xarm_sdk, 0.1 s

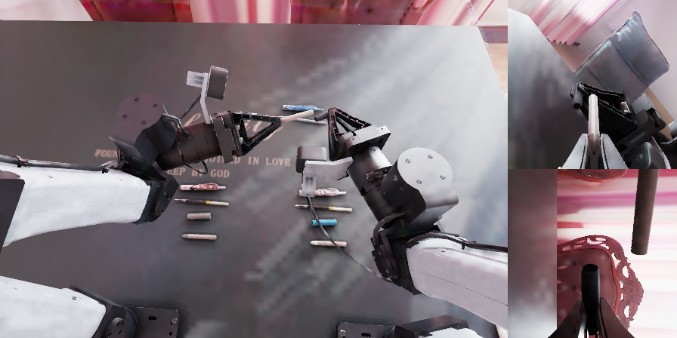R 345 -113 151, 91 40 -9, 9 3 100, 9. L 313 -8 176, 36 -93 -2, -61 -25 75, 9. Camera 59 -11 557, 41 6 -91, 7 -100 -3
right.set_servo_cartesian([345.3, -112.8, 150.9, 95.4, -0.4, 113.9])
right.set_gripper_position(81)
left.set_servo_cartesian([313.3, -7.9, 176.3, 91.4, -41.1, 20.1])
left.set_gripper_position(77)

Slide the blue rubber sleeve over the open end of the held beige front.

right.set_servo_cartesian([346.3, -112.6, 175.1, 91.3, 0.0, 113.4])
right.set_gripper_position(53)
left.set_servo_cartesian([313.3, -7.9, 176.6, 91.4, -41.1, 20.1])
left.set_gripper_position(0)
